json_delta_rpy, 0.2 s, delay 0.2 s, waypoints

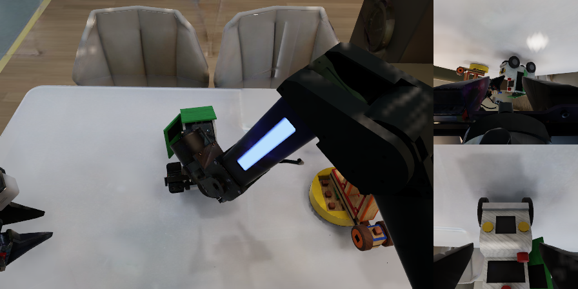R 417 6 117, 64 4 -77, -5 100 1, 82. L 296 305 176, 32 -73 -60, 86 49 -13, 52. Camera 5 27 702, 64 -7 -76, -11 -99 0

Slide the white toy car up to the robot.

{"right": {"position": {"x": 1.8, "y": -1.4, "z": 0.8}, "rotation": {"roll": -0.5, "pitch": -0.6, "yaw": -0.2}, "grip": 1.00}, "left": {"position": {"x": -0.4, "y": -0.1, "z": -0.4}, "rotation": {"roll": -0.1, "pitch": 0.1, "yaw": 0.2}, "grip": 0.62}}
